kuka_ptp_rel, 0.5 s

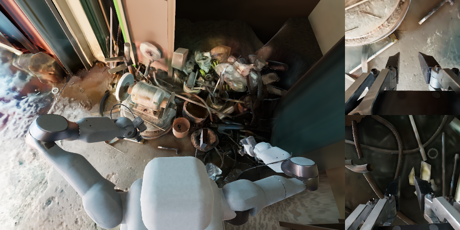R joints -18 22 -74 69 71 -12 -14, 343 -499 59, 24 12 -96, 44 -90 -1, 23. L joints -47 -47 119 -111 -102 33 -10, 389 190 269, 11 -13 -99, -76 -65 0, 29. Camera 10 18 1503, 39 -3 -92, -3 -100 2

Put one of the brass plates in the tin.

R: PTP_REL {A1 -1.37, A2 1.91, A3 -0.78, A4 -4.25, A5 -1.57, A6 3.42, A7 -2.08}
R: GRIP(22.7)
L: GRIP(30.1)
